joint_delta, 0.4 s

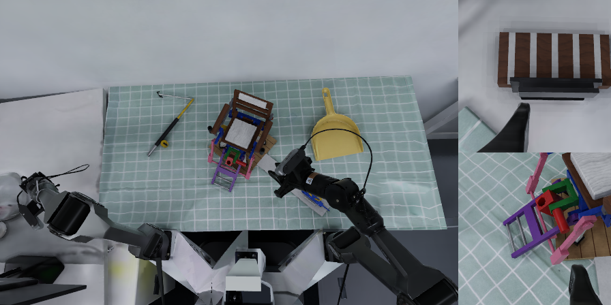R joints 31 55 -39 32 35 -32, 204 -93 232, 41 62 -67, 74 -65 -15, 26. L joints 64 104 -65 17 52 -83, 104 636 83, -20 20 -96, 70 71 0, 85. Camera 0 -11 1062, 30 6 -95, 1 -100 -6

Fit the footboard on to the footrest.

R514474505467487443501 L500499504500496501499
